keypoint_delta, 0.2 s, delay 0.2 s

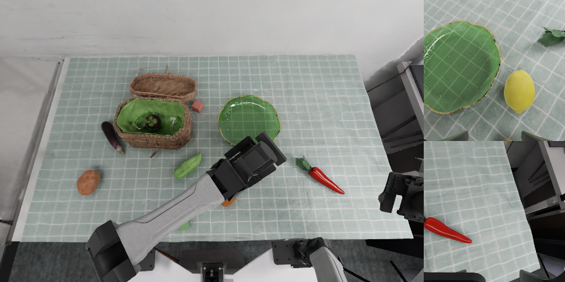R 494 547 17, 33 82 46, 94 -25 -23, 74. L 104 639 143, 40 79 47, 60 15 -78, 72. Camera 755, 0 94 33, 100 0 0

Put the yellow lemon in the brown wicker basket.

R500500500500500500500500500 L536508486513495483529489504
